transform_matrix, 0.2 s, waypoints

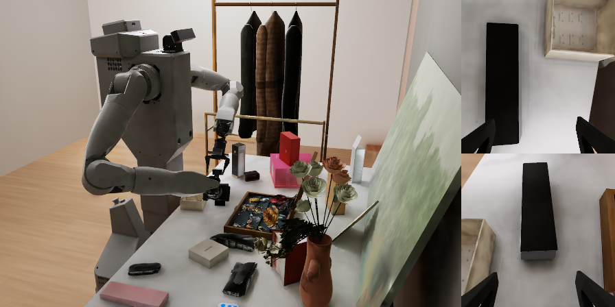R 339 -103 74, -17 79 -59, 98 21 -1, 69. L 263 58 119, -1 -49 -87, -96 -23 14, 73. Camera 946 -1665 888, -31 89 -34, 94 33 0
right matrix: -0.114 0.978 -0.174 0.339 0.581 0.208 0.787 -0.103 0.806 -0.011 -0.592 0.074; gripper: 0.069
left matrix: 0.266 -0.964 -0.011 0.263 -0.843 -0.227 -0.489 0.058 0.468 0.139 -0.872 0.119; gripper: 0.073

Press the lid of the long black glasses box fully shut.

done
